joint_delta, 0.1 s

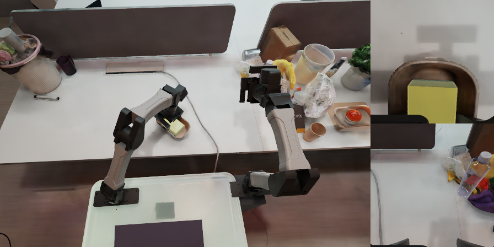R joints -1 73 79 -45 0 1, 340 -312 251, 78 -2 -63, -2 -100 0, 74. L joints -38 132 112 -70 -14 -85, 348 35 36, 14 20 -97, 73 -68 -3, 73. Camera -162 2 957, 48 -3 -88, -7 -100 0

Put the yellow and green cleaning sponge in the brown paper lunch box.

L500449500489499500499
